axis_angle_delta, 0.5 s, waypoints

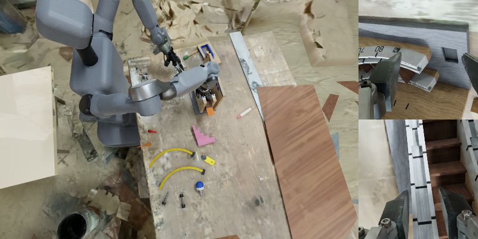R 559 -102 118, -1 -1 -100, 99 14 -1, 31. L 464 125 65, 50 -43 -75, 16 90 -41, 57. Camera 379 -507 1088, 3 26 -96, 100 -8 1

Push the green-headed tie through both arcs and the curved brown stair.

right position: -0.7 1.0 6.9; rotation: -0.78 -0.62 0.04 0.8; gripper: 3.1
left position: 1.0 6.4 0.3; rotation: 0.51 0.20 0.83 16.0; gripper: 5.6
